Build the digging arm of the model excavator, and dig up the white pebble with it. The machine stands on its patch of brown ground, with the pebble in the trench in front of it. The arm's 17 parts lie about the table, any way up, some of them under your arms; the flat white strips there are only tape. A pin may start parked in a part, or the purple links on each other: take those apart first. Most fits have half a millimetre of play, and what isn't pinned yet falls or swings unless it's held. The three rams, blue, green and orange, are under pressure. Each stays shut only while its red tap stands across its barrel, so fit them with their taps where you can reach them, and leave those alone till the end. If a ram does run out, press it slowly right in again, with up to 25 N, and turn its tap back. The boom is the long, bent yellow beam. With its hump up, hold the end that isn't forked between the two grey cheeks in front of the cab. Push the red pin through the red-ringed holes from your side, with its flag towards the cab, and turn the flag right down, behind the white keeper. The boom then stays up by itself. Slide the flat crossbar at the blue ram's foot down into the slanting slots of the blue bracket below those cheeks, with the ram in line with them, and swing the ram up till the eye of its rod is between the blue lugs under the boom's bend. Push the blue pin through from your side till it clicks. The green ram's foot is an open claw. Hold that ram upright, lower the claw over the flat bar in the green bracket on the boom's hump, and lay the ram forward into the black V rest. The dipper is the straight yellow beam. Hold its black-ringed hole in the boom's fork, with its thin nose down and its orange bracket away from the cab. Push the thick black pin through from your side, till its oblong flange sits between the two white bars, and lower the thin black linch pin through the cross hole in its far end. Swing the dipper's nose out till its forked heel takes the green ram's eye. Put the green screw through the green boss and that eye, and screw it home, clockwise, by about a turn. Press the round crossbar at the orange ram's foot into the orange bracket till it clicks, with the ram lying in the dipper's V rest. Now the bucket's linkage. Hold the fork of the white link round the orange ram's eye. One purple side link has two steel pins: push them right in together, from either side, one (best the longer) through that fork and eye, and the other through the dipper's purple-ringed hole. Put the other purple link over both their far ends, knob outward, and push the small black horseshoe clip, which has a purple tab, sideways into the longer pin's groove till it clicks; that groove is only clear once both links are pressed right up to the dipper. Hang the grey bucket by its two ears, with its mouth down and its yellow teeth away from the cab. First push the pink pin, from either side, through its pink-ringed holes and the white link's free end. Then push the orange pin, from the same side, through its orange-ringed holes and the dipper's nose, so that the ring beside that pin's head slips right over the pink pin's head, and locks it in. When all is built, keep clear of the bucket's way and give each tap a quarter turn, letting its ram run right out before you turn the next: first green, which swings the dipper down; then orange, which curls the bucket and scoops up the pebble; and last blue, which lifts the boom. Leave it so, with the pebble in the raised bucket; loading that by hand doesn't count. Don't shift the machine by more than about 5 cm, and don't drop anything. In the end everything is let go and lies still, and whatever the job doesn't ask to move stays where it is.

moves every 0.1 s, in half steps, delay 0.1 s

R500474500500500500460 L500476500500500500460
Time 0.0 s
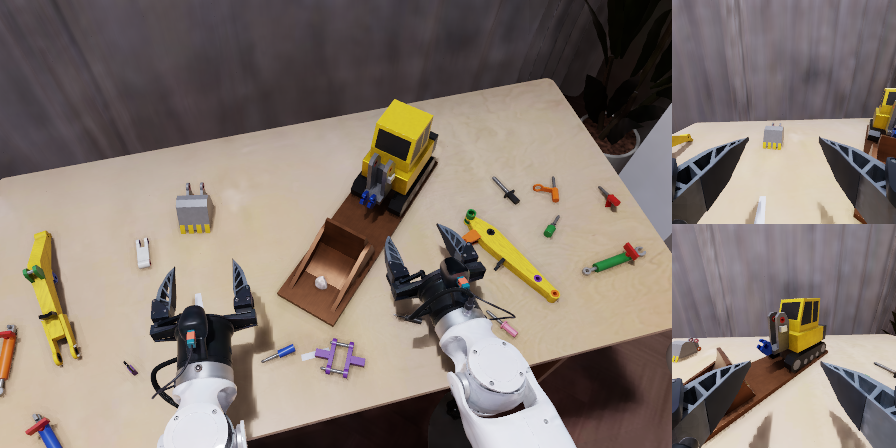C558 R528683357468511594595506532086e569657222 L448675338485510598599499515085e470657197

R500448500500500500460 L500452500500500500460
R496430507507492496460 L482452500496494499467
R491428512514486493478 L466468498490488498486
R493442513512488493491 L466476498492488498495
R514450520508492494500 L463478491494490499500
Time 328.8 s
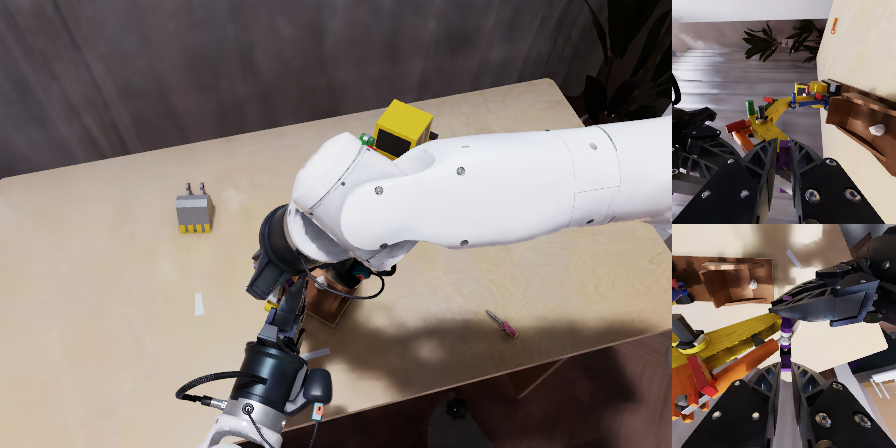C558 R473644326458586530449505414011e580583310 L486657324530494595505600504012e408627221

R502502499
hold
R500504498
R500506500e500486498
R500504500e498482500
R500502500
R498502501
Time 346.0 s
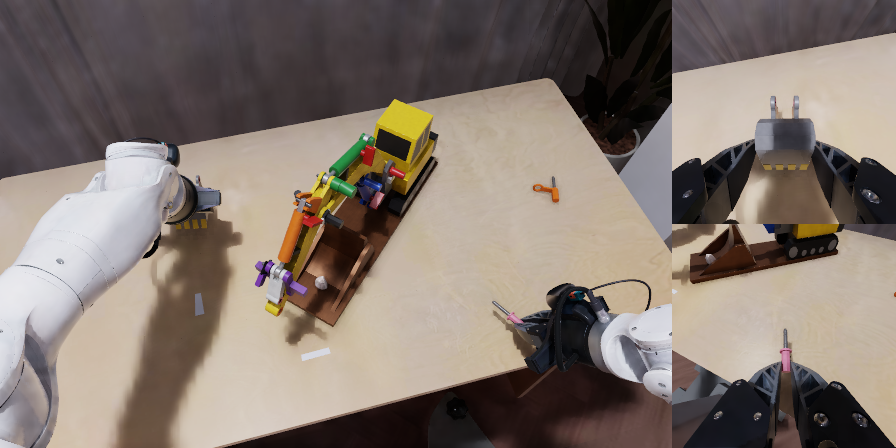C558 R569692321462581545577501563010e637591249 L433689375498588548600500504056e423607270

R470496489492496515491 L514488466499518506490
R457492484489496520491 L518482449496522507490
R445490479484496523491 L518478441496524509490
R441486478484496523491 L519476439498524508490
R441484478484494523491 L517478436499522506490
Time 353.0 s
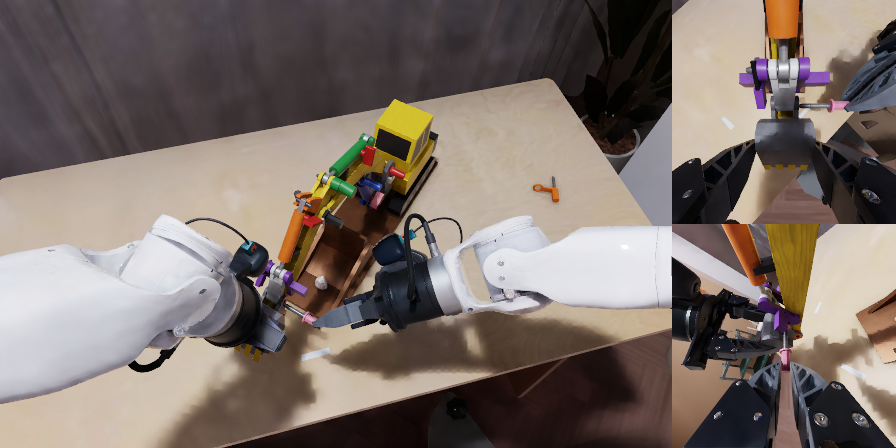C558 R491663309410541488531582548010e613597293 L470665310515596522585499448056e410562250

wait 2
R504496501490498506491 L500500498502500499490
R508494500481496512491 L500502498505500495490
R509502506488500505491 L499502496505500495490
R505506505 L499502496
hold
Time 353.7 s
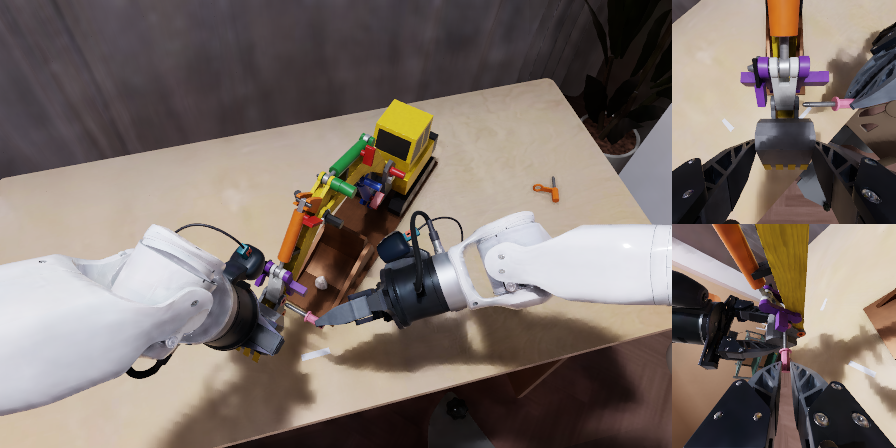C558 R491662309408535483525587542010e613598293 L470665310517595525585498448056e409563248

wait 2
R500502502
R497502503
R495500505
R495500505
R497500503
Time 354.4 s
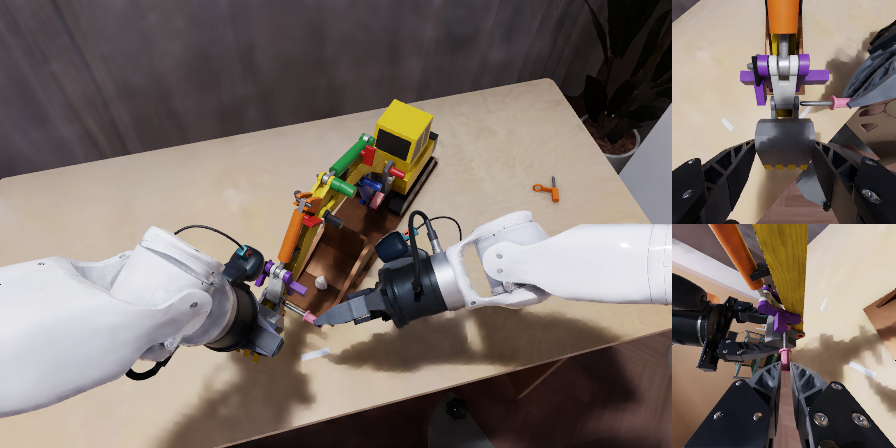C558 R491663309408535483526587541010e612598294 L470665310518595525585498448056e408564247

R497500503
R497500505
R495500505
R495500503
R495500503
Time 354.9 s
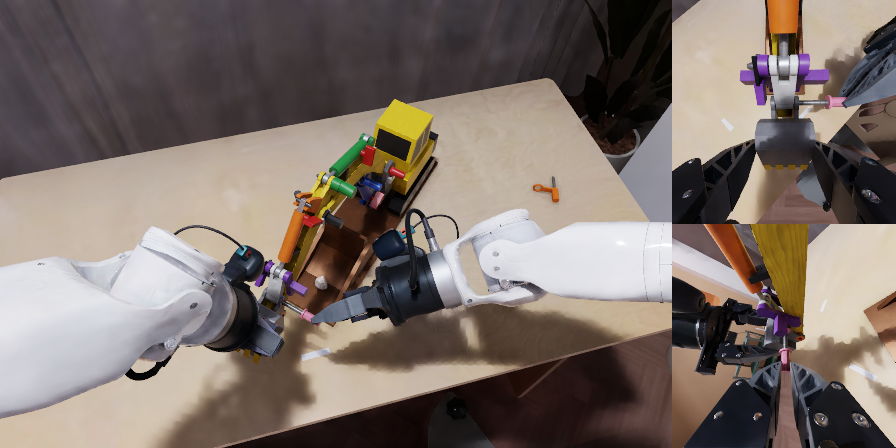C558 R490663310408535484526587541010e612598294 L470665310518595525585498448056e408564247

R497500503
R497500503
R495500503
R495500503
R495500505
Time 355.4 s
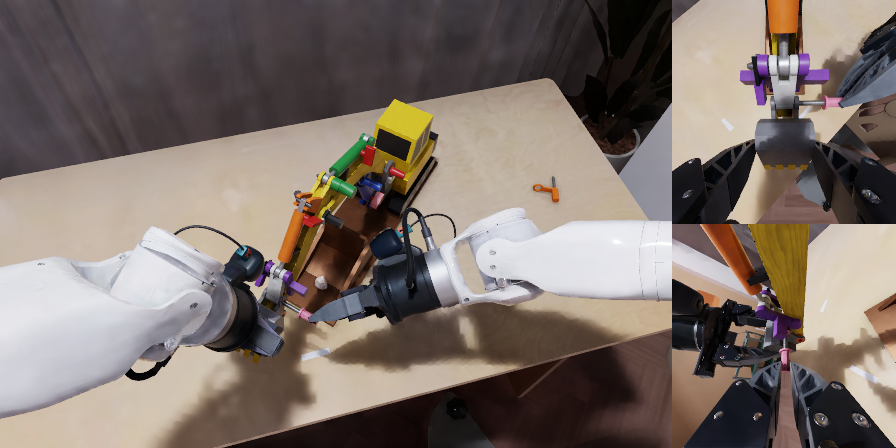C558 R489663310408535484526587541010e611598295 L470665310518595525585498448056e408564247

R495500505
R492500506
R490500506
R490500506
R490500506
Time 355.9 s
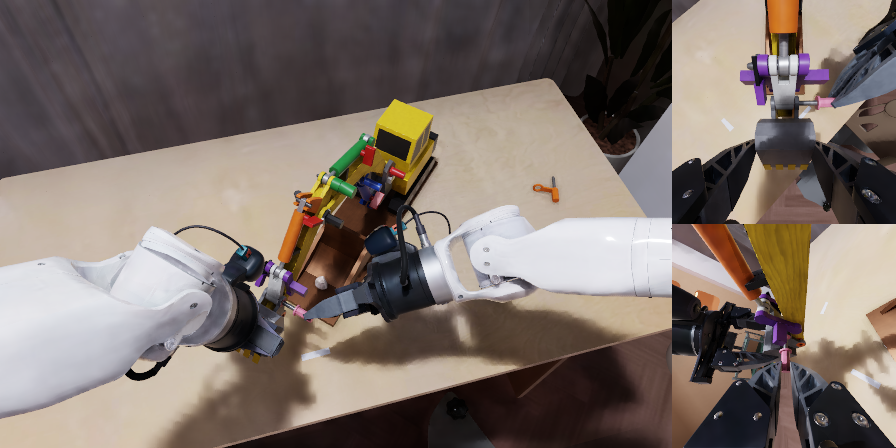C558 R487663312408535484526587541010e609599296 L470665310518595525585498448056e408564247

R492500506
R492500506
R495500505
R495500503
R495500503
